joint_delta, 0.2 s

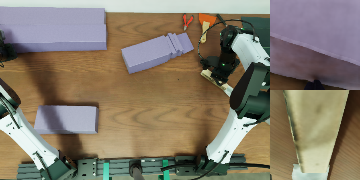R joints -12 128 98 -71 20 -61, 360 -398 56, -27 -31 -91, 75 -66 0, 71. L joints 33 143 112 -26 12 15, 512 569 25, 54 15 -83, 29 -96 1, 0. Camera 64 30 785, 32 -4 -95, -3 -100 4

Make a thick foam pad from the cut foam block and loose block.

R493493447544505477501
